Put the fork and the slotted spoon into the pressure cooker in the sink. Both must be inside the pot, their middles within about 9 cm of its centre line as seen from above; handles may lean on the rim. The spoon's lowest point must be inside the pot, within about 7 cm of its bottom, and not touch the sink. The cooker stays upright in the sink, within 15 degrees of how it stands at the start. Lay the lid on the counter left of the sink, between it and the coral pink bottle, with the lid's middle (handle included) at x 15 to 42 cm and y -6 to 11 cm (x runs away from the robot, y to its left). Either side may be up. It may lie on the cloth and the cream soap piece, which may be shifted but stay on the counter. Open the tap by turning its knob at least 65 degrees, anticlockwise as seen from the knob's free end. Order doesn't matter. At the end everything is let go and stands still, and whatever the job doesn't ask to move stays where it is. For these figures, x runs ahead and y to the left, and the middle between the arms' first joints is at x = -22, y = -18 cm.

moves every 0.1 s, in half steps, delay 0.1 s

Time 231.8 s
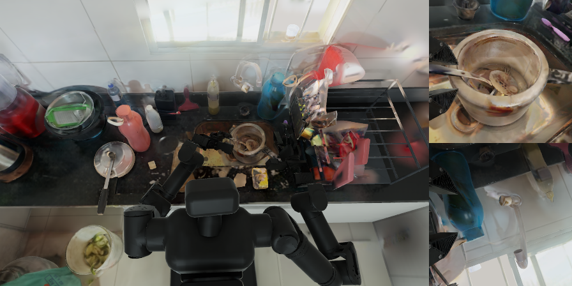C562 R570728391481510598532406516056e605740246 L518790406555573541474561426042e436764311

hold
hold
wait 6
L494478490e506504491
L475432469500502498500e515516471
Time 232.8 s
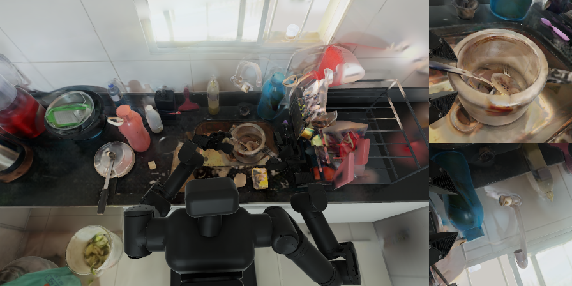C562 R570728391481510598532406516056e605740246 L518790405554574541473561425044e437765309

L447402456500500498500e524522454
L438424466e518518459
L466466488e507510479
L488494497
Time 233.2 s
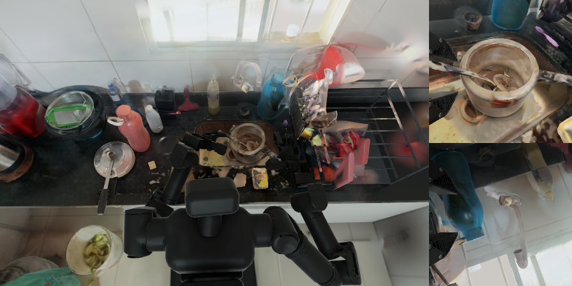C562 R570728391481510598532406516056e605740246 L509776398555573541473561426044e439768304

hold
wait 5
L500498502e500500502
L500496502502502500500e490498506
L501490502506504501500e477496511
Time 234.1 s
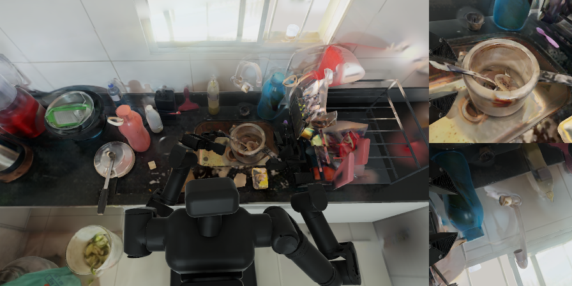C562 R570728391481510598532406516056e605740246 L509776398555573541474561426044e438768303

L499486504510508502500e465492516
L500484502511512505500e454488522
L494484501511514505500e442482527
L492484498511514505500e431476528
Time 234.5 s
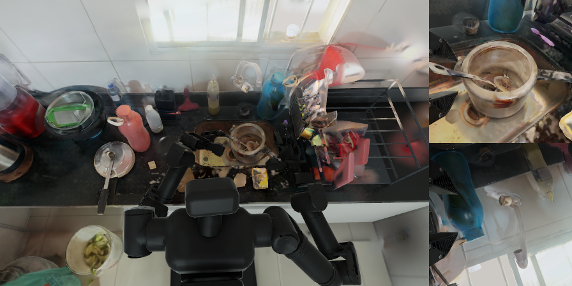C562 R570728391481510598532406516056e605740246 L509773398556571541468565431044e431766306

L484488496511514507500e423468530
L479492493510516509500e417460529
L467498492508516510500e411450528
L455506489504514509500e406442524
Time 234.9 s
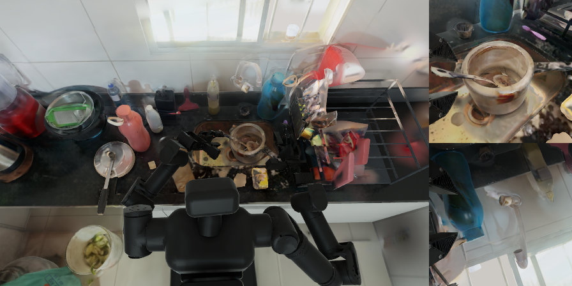C562 R570728391481510598532406516056e605740246 L505772396558571540458568440044e415759311

L441512488500510510500e401432517
L427518486497506512500e401422509
L411518484493502511500e400414498
L395520484489496510500e402406486
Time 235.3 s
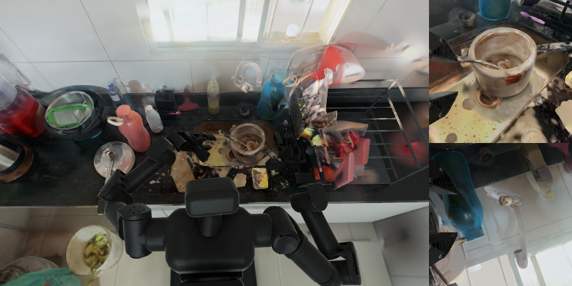C562 R570728391481510598532406516056e605740246 L491775392557576533450563441044e392743313

L380518487487490509500e406400473
L366514486486482507500e412398458
L353506487485474502500e420398441
L344500482484466500500e428398425
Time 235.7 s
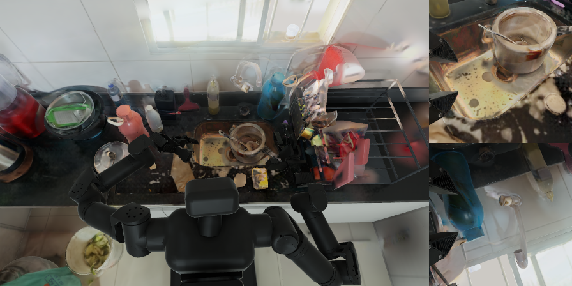C562 R570728391481510598532406516056e605740246 L465778388551580531456555429044e375723304

L338492481484458496500e439402411
L339484477487454493500e453410400
L340478473488448489500e466420389
L343472468492442484500e478432379
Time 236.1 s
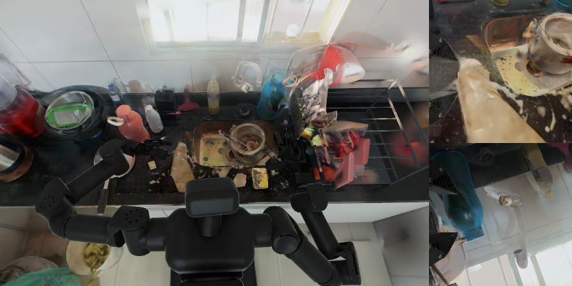C562 R570728391481510598532406516056e605740246 L433775383545581538487548413044e365705285

L348468463495438480500e492444372
L354466456496436476500e505456371
L365466453500434473500e517470370
L374470451503434472500e527484373
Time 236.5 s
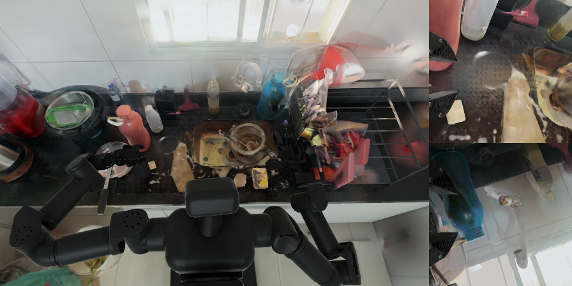C562 R570728391481510598532406516056e605740246 L403768375538574555535543417044e365695260

L388474446504436468500e538498380
L398478444506436467500e544508387
L411482441508438467500e550516395
L427488443508444467500e554524406
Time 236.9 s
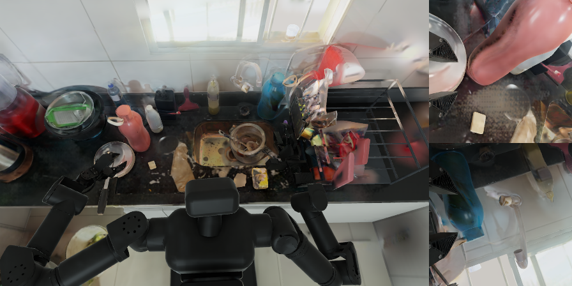C562 R570728391481510598532406516056e605740246 L382763364525564573577532445044e373695237

L439494446510448467500e555528419
L448498450510452469500e556532429
L462502454510458469500e554532441
L470502462509464473500e549530452
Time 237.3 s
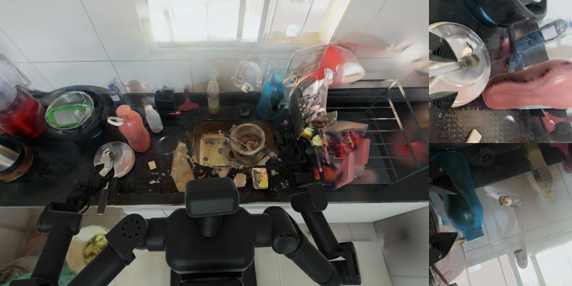C562 R570728391481510598532406516056e605740246 L371763353511555583596514477044e383700222

L479504468508470477500e542528463
L485504476507476481500e534524471
L490504483504482484500e525518481
L494504490502490492500e515512489
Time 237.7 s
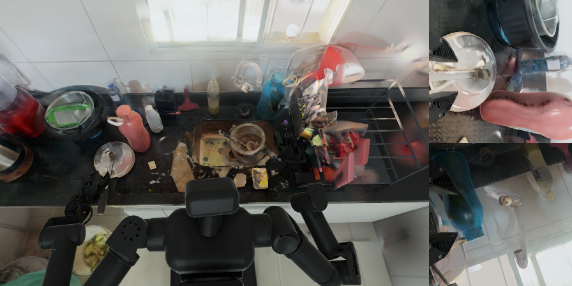C562 R570728391481510598532406516056e605740246 L368763348504551586600502494044e390704215

L499502496e505506495
hold
hold
hold
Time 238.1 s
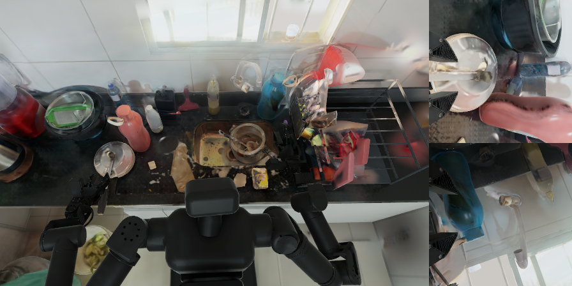C562 R570728391481510598532406516056e605740246 L367764347503550587600500497044e390707216

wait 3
L497518512e489510510
L498558533500500498500e468532531
L503592546e455544549
L507582537e462536544
L506542516e483516520
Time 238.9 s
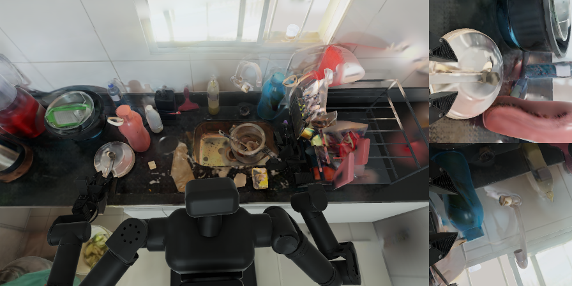C562 R570728391481510598532406516056e605740246 L368777354503550587600500497044e386711220

L500512502
L498502500
L498500500
hold
L498500500500500502460
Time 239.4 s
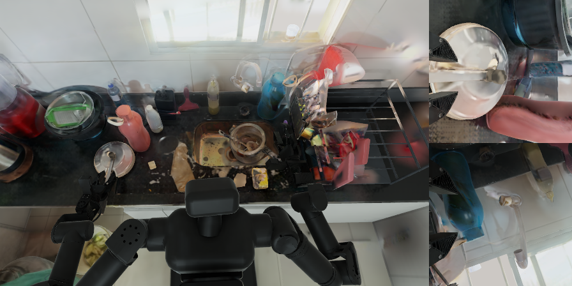C562 R570728391481510598532406516056e605740246 L368779355503550587600499497044e384713222

L498500500500500502460
L500500500500500500466
L500500500500500500484
L500500500500500500484
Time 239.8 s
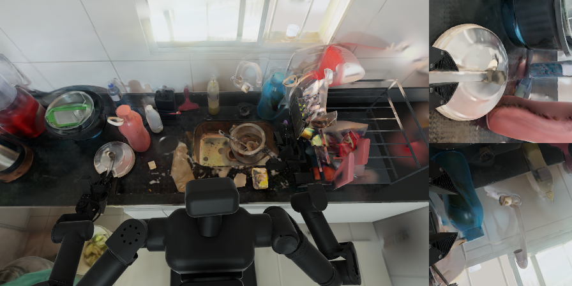C562 R570728391481510598532406516056e605740246 L368778355503550587600500497017e386711221

L500500500500500500484
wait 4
L505492489500502500490e506490491
L514470458500508498490e527466467
L524440426503512497490e551436443
L530418413504516501490e565414438
L532422419501518504490e562412449
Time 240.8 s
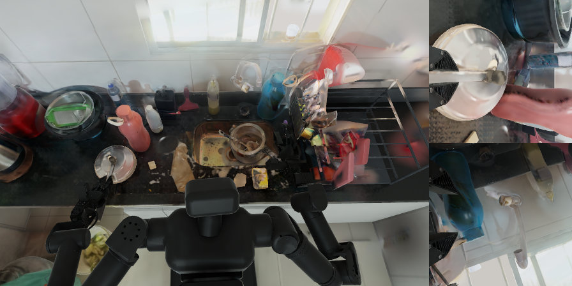C562 R570728391481510598532406516056e605740246 L373769342511549586599498488017e392703214

L524446446499512506490e544434470
L509474480499504504490e519470488
L505490497
L501494502
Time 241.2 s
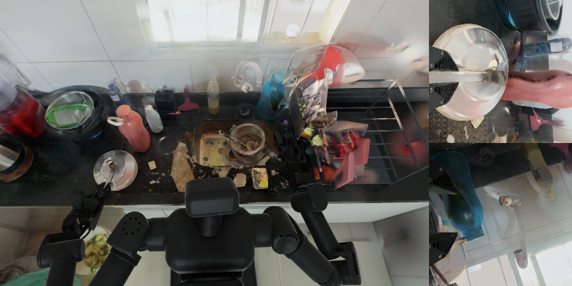C562 R570728391481510598532406516056e605740246 L376763335515551585599500483017e398694209

L501494502
L501494502
L501494502
L501496502
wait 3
L553506509497514497490e493504504
L673518516492544490490e481512510
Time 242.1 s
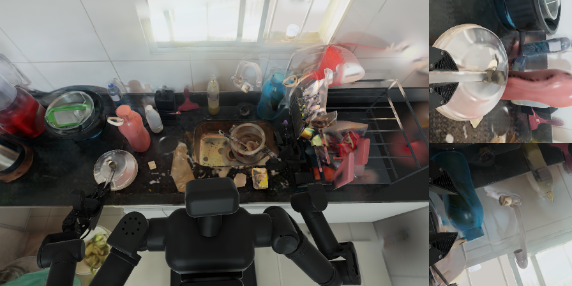C562 R570728391481510598532406516056e605740246 L379763335517551584598499480017e397694210

L762518507492566484490e473520518
L723506491493556486490e478518515
L597500491497526495490e490510508
L519500498
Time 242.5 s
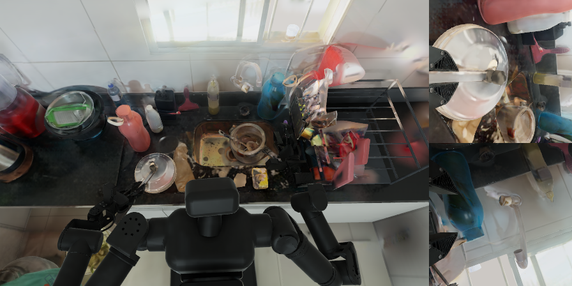C562 R570728391481510598532406516056e605740246 L418765335549552570585491448017e394696212

L498502501
L500502500
hold
L500502508500498498490e493504504
L503498530501496494490e475512519
L511494556502494490490e451522539
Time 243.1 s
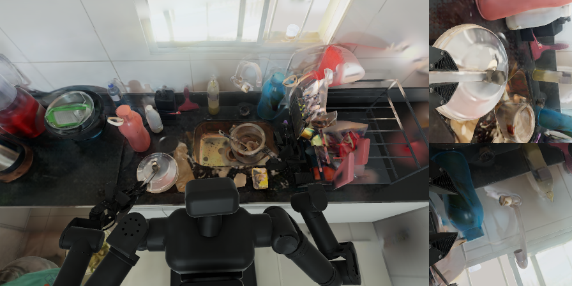C562 R570728391481510598532406516056e605740246 L418765338549551571585489449017e391698215

L520492579505492489490e434530560
L527494593503492488490e423534580
L536498597499492487490e420534600
L544500597494494490490e425528613
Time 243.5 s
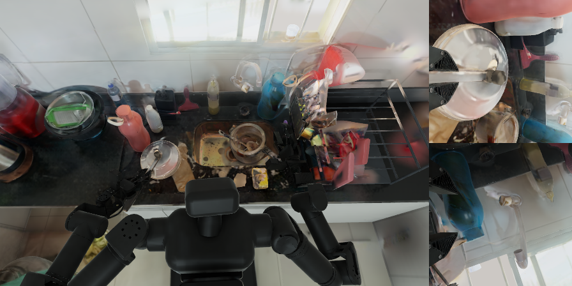C562 R570728391481510598532406516056e605740246 L422764356547546575588482456017e378703230

L550504590491496496490e433520622
L550506580490498500490e445512622
L548508565489498503490e460502614
L539510549490498508490e474496599
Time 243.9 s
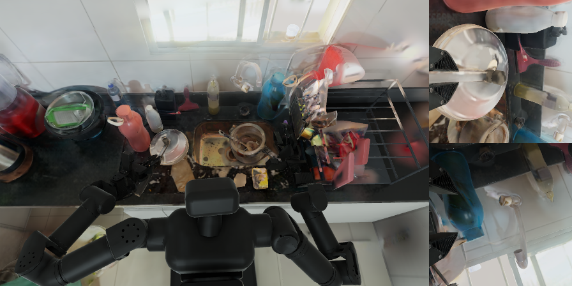C562 R570728391481510598532406516056e605740246 L432766372544552573590477462017e366706252

L533506535494502507490e483494576
L520504519497502505490e493494546
L506502510e497498520
hold
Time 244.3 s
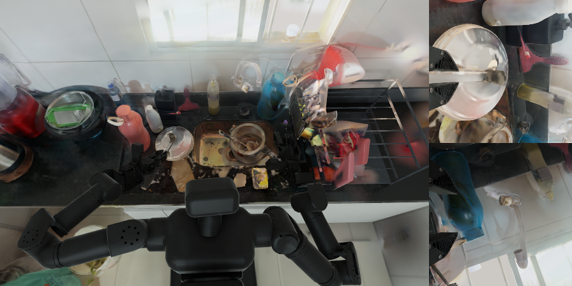C562 R570728391481510598532406516056e605740246 L437767377543556571590479462017e363706264

hold
hold
hold
L497514503e499498506
L497546505e497494522
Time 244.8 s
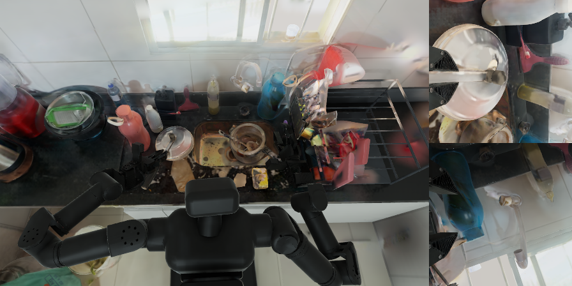C562 R570728391481510598532406516056e605740246 L436767378543555572590480462017e363705266

L500574498e496494534
L503572488e497496528
L503540486e499500512
L501512494
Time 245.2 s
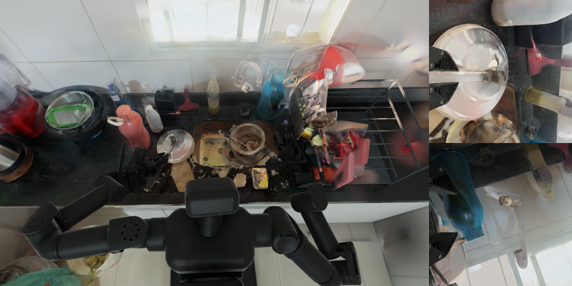C562 R570728391481510598532406516056e605740246 L436779377543556571590480462017e363705270

hold
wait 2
L500500500500500500524
L500500500500500500524
L500502500500500500520
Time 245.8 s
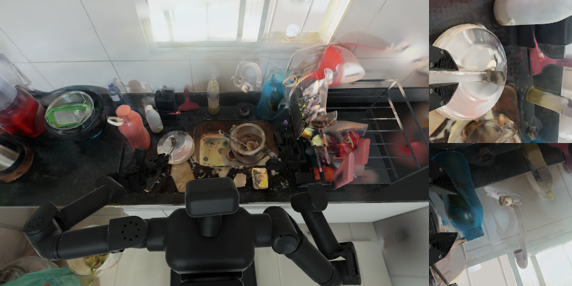C562 R570728391481510598532406516056e605740246 L436778377543555572590479462032e363705270

L499504498498500500508
L499504496
L499504498
hold
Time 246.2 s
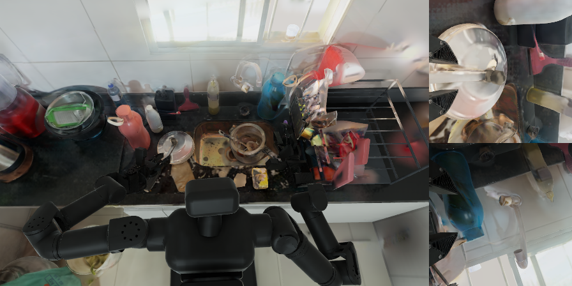C562 R570728391481510598532406516056e605740246 L437778377543556571590479462039e363705269

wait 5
L497490495e501500486
L487462485501500496500e503496453
L481428469503500495500e511490414
L471414452e521486390
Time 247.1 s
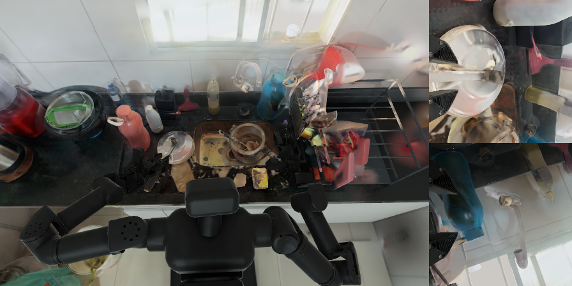C562 R570728391481510598532406516056e605740246 L434772374544555571590477462039e364704261

L472418438e530482386
L475436440501500504500e532482403
L484464457499500506500e524488438
L494484482e511494474
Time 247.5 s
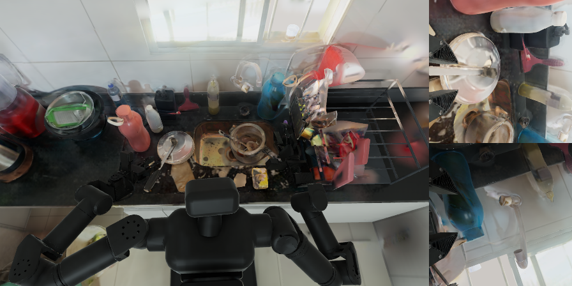C562 R570728391481510598532406516056e605740246 L429759363543556571590479463039e369701244

L501496494
L503500497
hold
hold
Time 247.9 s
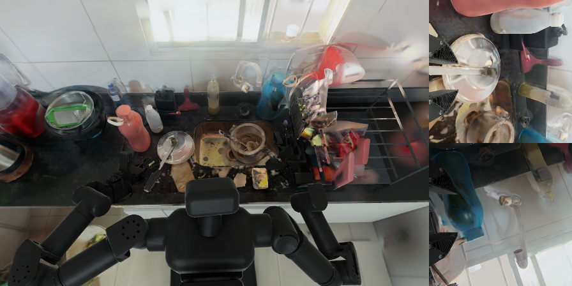C562 R570728391481510598532406516056e605740246 L429758362543556571590479463039e369701242

hold
hold
hold
hold
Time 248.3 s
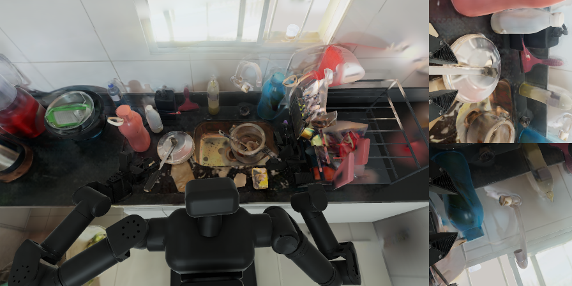C562 R570728391481510598532406516056e605740246 L429758362543556571590479463039e370701242

hold
hold
hold
hold
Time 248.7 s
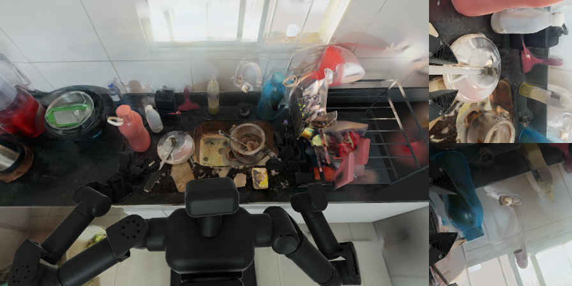C562 R570728391481510598532406516056e605740246 L429758362543556571590479462039e370701242

hold
hold
hold
hold
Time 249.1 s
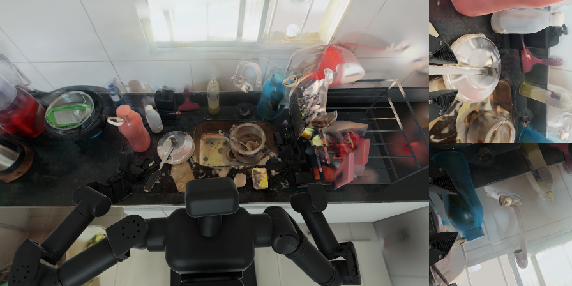C562 R570728391481510598532406516056e605740246 L429758362543556571590479462039e370701242

done
